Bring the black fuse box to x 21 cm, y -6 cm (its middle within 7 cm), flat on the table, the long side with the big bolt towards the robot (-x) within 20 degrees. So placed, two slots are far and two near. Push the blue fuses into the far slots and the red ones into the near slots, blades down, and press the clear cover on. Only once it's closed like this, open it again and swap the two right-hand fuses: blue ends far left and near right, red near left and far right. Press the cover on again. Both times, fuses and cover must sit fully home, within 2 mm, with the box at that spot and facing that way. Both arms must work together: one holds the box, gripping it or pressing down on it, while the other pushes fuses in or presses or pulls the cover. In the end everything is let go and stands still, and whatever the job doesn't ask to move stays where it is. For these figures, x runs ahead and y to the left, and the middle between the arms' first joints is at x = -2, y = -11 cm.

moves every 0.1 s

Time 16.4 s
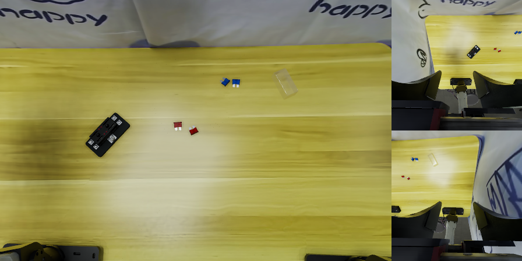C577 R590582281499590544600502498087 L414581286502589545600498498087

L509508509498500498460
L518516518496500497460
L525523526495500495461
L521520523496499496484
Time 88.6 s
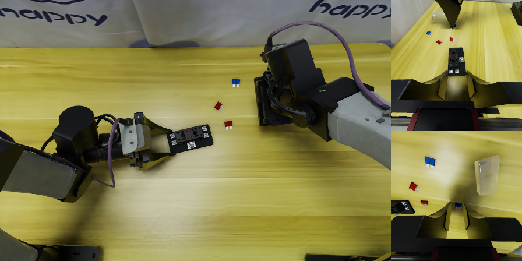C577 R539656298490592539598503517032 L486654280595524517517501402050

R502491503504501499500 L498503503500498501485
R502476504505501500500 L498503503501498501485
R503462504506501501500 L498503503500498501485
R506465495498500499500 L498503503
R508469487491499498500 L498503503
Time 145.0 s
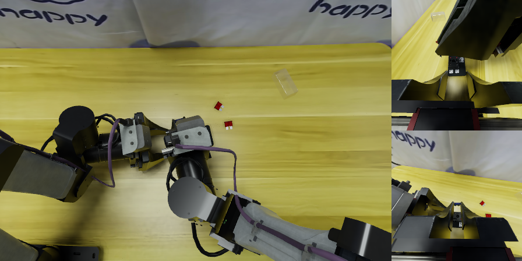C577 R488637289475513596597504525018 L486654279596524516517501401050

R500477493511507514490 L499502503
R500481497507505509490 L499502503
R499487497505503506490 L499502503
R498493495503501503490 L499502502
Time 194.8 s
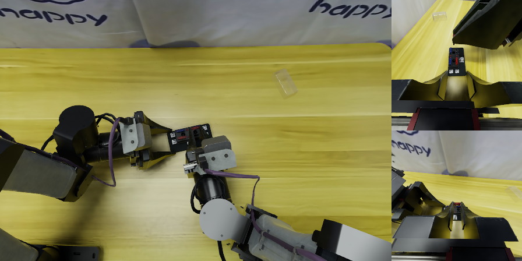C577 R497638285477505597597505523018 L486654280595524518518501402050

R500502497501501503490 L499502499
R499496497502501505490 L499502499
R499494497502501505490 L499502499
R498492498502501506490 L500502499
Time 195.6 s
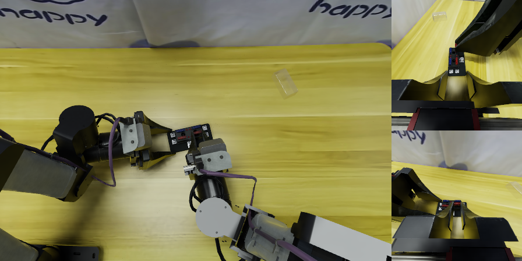C577 R498645284477509597597500523018 L486654280595524518518501402050

R499493498502501505490 L499502499
R499494498502500505490 L499502499
R498490498502500506490 L499502499
R497487499502500507490 L499502499
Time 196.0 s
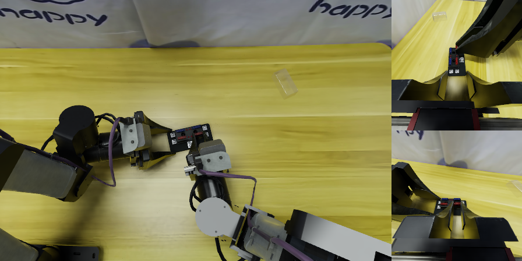C577 R499647284478510597597499523018 L486654280595524518518501402050

R497487499502501506490 L499502499
R497487499502500506490 L499502499
R497487499502500506490 L499502499
R497487499502500506490 L499502499
R497487499502500506490 L499502499
R497488499502501506490 L499502499
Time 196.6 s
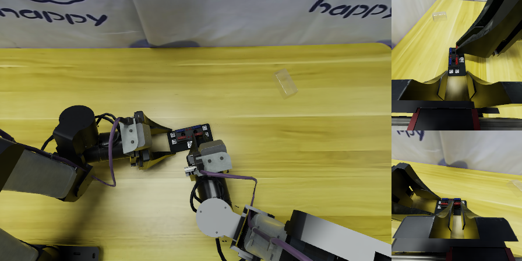C577 R499646284477510597597500523018 L486654280595524518518501402050

R497488499502501505490 L499502499
R498490500502501504490 L499502499
R499491501501500503490 L499502499
R499493501 L499502499
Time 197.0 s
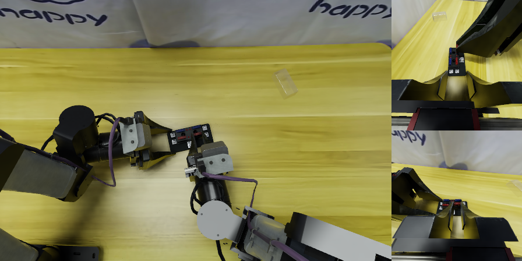C577 R498644283478508597597503522018 L486654280595524518518501402050

R499495501 L499502499
L499502499
R500502500 L499502499
R500502500 L499502499
R500502500 L499502499
L499502499
R500502500 L499502499
L499502499
L499502499
L499502499
L499502499
L499502499
L499502499
R502502501 L499502499
R503502503500501498490 L499502499
R503502502 L499502499
R502502501 L499502499
R501502501 L500502499
R501502501 L499502499
R501502501 L499502499
R501502501 L499502499
R501502501 L499502499
L499502499
L499502499
L499502499
L499502499
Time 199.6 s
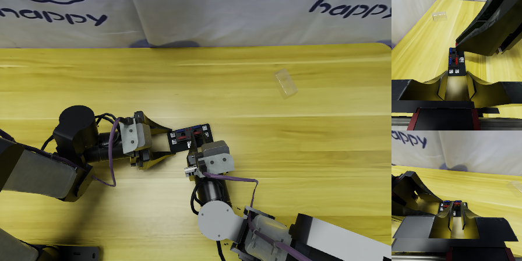C577 R498643284478507597597504522018 L486654280595524518518501402050

L499502499
L499502499
L499502499
L499502499
L499502499
L499502499
L499502499
L499502499
L499502499
R499501499 L499502499
R498501498499499499490 L499502499
R498501498 L499502499
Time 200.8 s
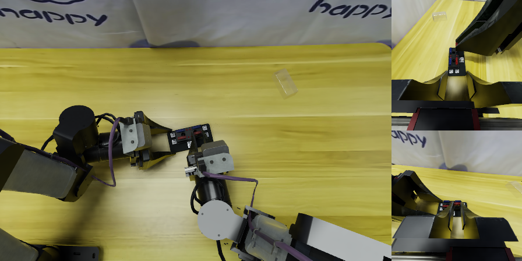C577 R498644284478508597598502522018 L486654280595524518518501402050

R497500498 L499502499
R497498499 L499502499
R497497499 L499502499
R497496499 L499502499
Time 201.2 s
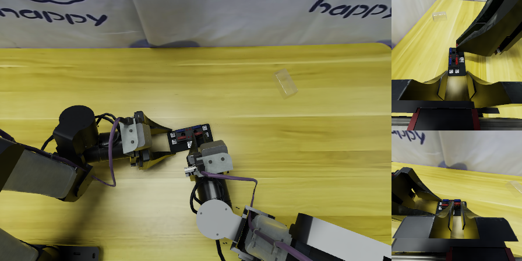C577 R499644284478509597598501522018 L486654280595524518518501402050

R497496499 L499502499
R497496499 L499502499
R497496499 L499502499
R497496499 L499502499
R498496500 L499502499
R498496500 L499502499
R499496501 L499502499
R499497500 L499502499
R499497500 L499502499
R499497500 L499502499
R499497500 L499502499
R499498500 L500502499
L499502499
L499502499
L499502499
R501505500500500499490 L499502499
R502510500499500497490 L499502499
R503513499499500496490 L499502499
R503517499499500495490 L499502499
R505520498498500494490 L499502499
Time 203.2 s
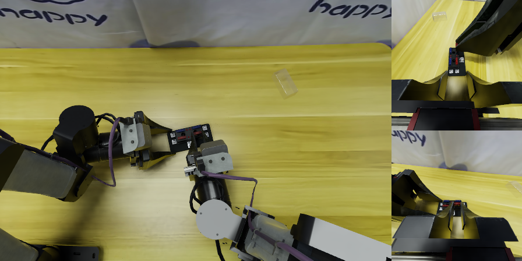C577 R498644284478509597598502522018 L486654280595524518518501402050

R506522498498500493490 L499502499
R507522497498500493490 L499502499
R506521497498500494490 L499502499
R507521497498500493490 L499502499
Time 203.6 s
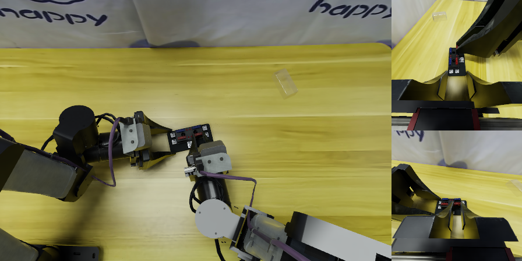C577 R499646283478510597598500522018 L486654280595524518518501402050

R508521497498500493490 L499502499
R509523497497500492490 L499502499
R509523497497500493490 L499502499
R509522497497500493490 L499502499
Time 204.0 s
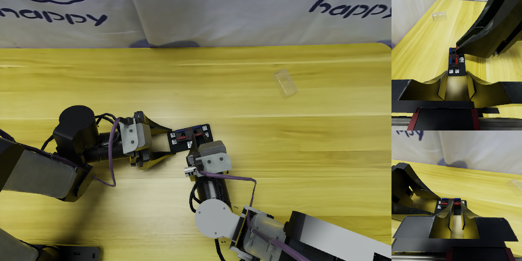C577 R499647283478510597598500522018 L486654280595524518518501402050

R508522497498500493490 L499502499
R508522496498500493490 L499502499
R508521496498500493490 L499502499
R509521497497500492490 L499502499
R509520497497500492490 L499502499
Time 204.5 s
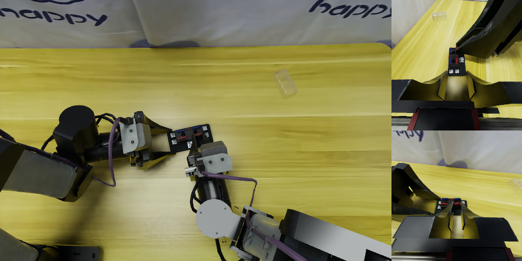C577 R499647284478509597598501522018 L486654280595524518518501402050

R509520497497500491490 L499502499
R508518497497500492490 L499502499
R508516496497500492490 L499502499
R507514497497500493490 L499502500
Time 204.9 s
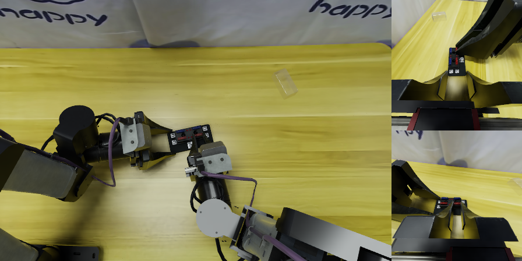C577 R499648284478509597598501522018 L486654280595524517518501402050

R507514497497500493490 L499502500
R505508497498500496490 L499502500
R503503498499500498490 L499502500
R503502498499500498514 L499502500
R503503498499500498507 L499502500
R503502498499500498505 L499502500
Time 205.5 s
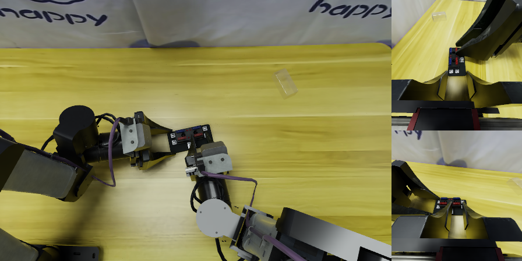C577 R499648284479509597598501521026 L486654280595524517518501402050

R502502498 L499502500
R501480503502500503500 L499502500
R499459508504500509500 L499502500
R505456521503499507500 L499502500
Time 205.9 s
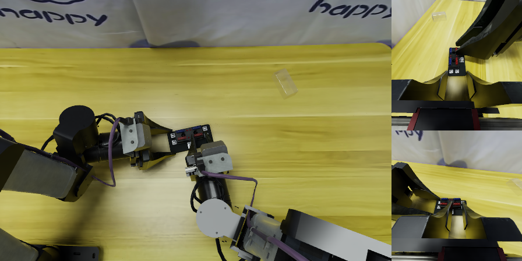C577 R499645284478509597598502522025 L486654280595524517518501402050

R510457532503497505500 L499502500
R517470540502496500500 L499502500
R511483526501495498500 L499502500
R510487521500492496529 L499502500
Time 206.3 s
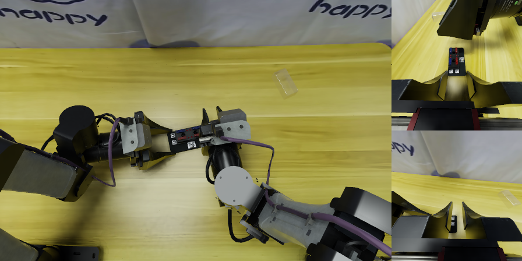C577 R505640296480509597598503520030 L486654280595524517518501402050

R513484523500491496529 L499502500
R518480529500491496518 L499502500
R515479524502493498500 L499502500
R514481519501492498500 L499502500
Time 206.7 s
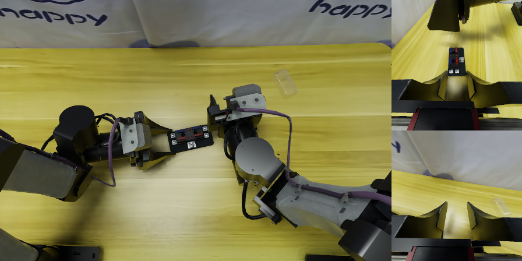C577 R513639305477514596597498523053 L486654280595524517518501402050

R516483518501490497500 L499502500
R523480523501490497500 L499502500
R519479519502493499500 L499502500
R518479514502491499500 L499502500
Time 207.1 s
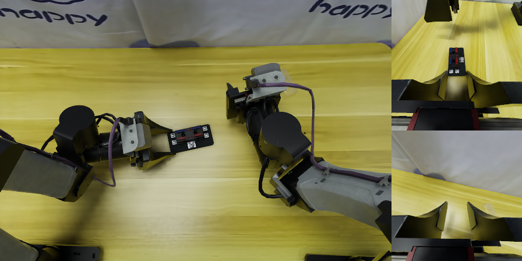C577 R522639312474519595596496527053 L486654280595524517518501402050

R519480513501490498500 L499502500
R527478516501489498500 L499502500
R522478513503492499500 L499502500
R520479508503491500500 L499502500
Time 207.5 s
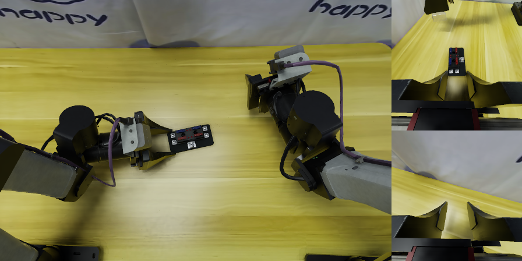C577 R532639317471524593595495531053 L486654280595524517518501402050

R521479505503490500500 L499502500
R530476507502489500500 L499502500
R525475507504492500500 L499502500
R522479502503490500500 L499502500
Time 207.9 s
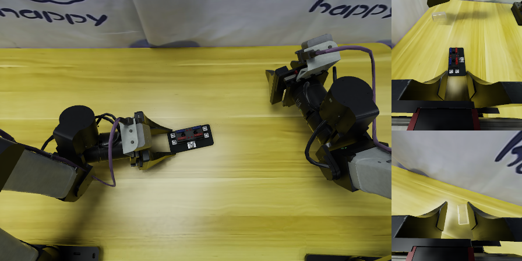C577 R543638319467528590594496535053 L486654280595524517518501402050

R520483499502489500500 L499502500
R521482499503490500500 L499502500
R517485499503493500500 L499502500
R504490497503492500500 L499502500
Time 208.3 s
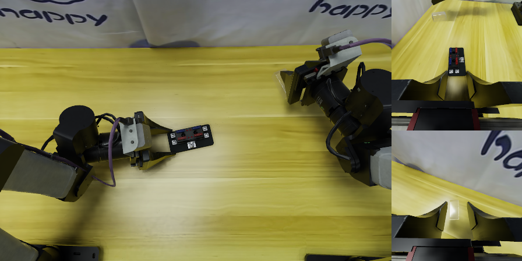C577 R551639319463532587592498539053 L486654280595524517518501402050

R498495497502493500500 L499502500
R496498497502494500500 L499502500
R499497499503496499500 L499502500
R499500499502497499500 L499502500
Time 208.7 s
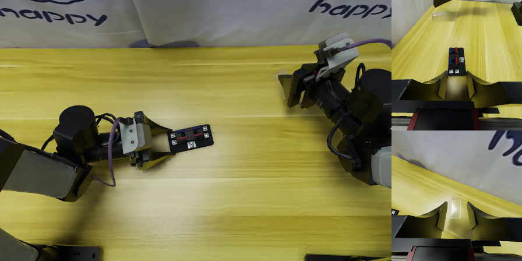C577 R550641318460534585590499543053 L486654280595524517518501402050

R500501500502498499500 L499502500
R501502499501498499500 L499502500
R500499500 L499502500
R500498500 L499502500
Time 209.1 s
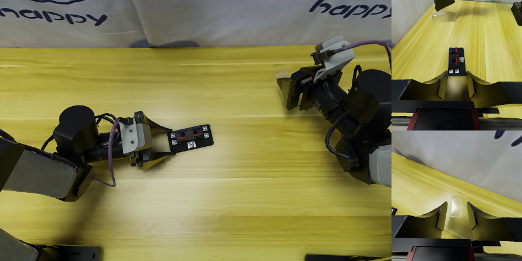C577 R550644317460536584590500543053 L486654280595524517518501402050

R500499501502498499500 L499502500
R500501500 L499502500
R500499501502499499500 L499502500
R500496501503499500500 L499502500
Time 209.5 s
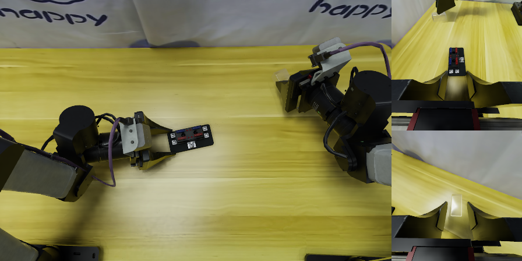C577 R550647316460539583590501543053 L486654280595524517518501402050

R500493502504499500500 L499502500
R500491502505499500500 L499502500
R500491502505498500500 L499502500
R500491503505499500500 L499502500
R500491503505499500500 L499502500
R500490503505499500500 L499502500
R500490504505499500500 L499502500
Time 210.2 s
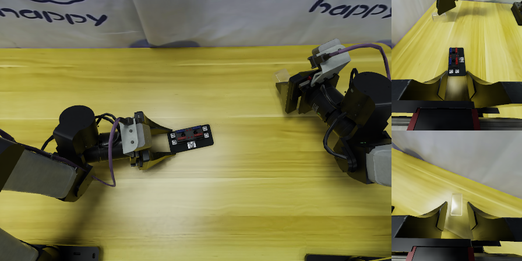C577 R550647316460539583590500544053 L486654280595524517518501402050

R500491504504499500500 L499502500
R500492503503499500500 L499502500
R499494502 L499502500
R499495502 L499502500
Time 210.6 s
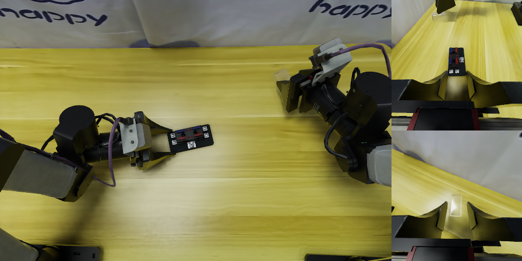C577 R550646317459537583589499545053 L486654280595524517518501402050

R499495502 L499502500
R499496501 L499502500
R500496502 L499502500
R500496502 L499502500
R500496502 L499502500
R500496502 L499502500
R500496501 L499502500
R500498501 L499502500
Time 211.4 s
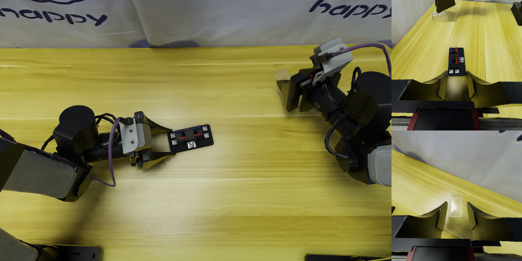C577 R550645317459536584589499545053 L486654280595524517518501402050

L499502500
L499502500
L499502500
R498502501499502500500 L499502500
R496505502499505500500 L499502500
R496505502499506500500 L499502500
R498505502499505500500 L499502500
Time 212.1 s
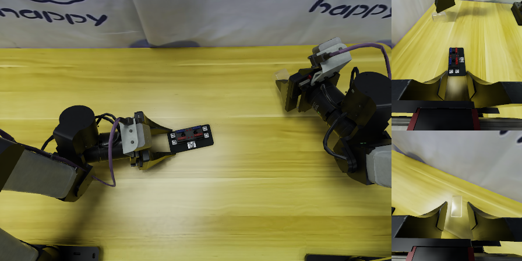C577 R550645317460536584590498544053 L486654280595524517518501402050

R500505503499505501500 L499502500
R501505503499504501500 L499502500
R500505502499504501500 L499502500
R500505502499504501500 L499502500
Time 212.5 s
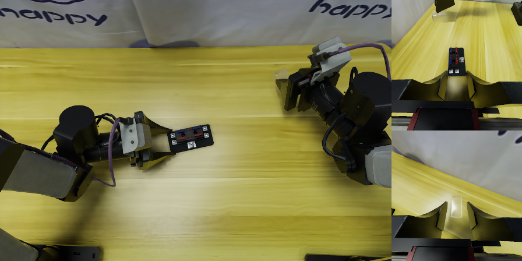C577 R550645317461536585591498542053 L486654280595524517518501402050

R500505502498503501500 L499502500
R500505501 L499502500
R500504500 L499502500
R500503499 L499502500
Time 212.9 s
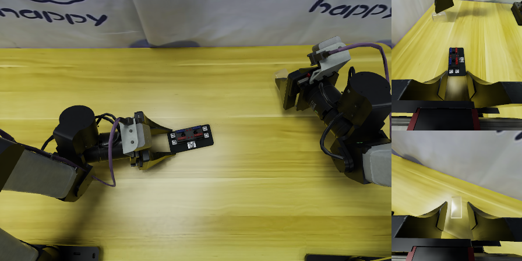C577 R550646318463536585592499540053 L486654280595524517518501402050

R499503499 L499502500
L499502500
L499502500
L499502500
L499502500
R500505499 L499502500
R500508498498500499500 L499502500
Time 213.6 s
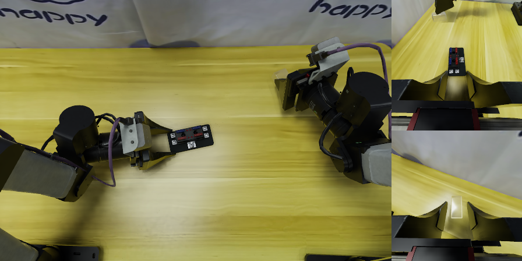C577 R550647317463537585592500540053 L486654280595524517518501402050

R500509497 L499502500
R500508498498500499500 L499502500
R501508498 L499502500
R502507498498500499500 L499502500
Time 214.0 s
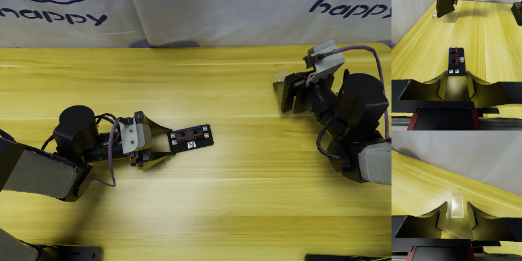C577 R550650317463540584592500540053 L486654280595524517518501402050

R501506498 L499502500
R501504498 L499502500
R501504499 L499502500
R501502499 L499502500
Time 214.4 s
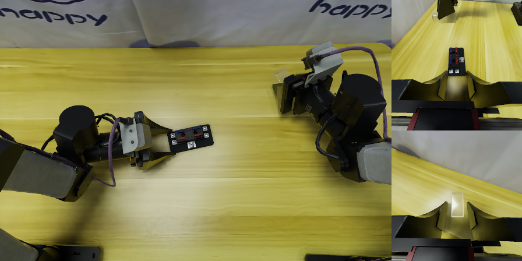C577 R550651316463541583592501540053 L486654280595524517518501402050

L499502500
L499502500
L499502500
L499502500
L499502500
L499502500
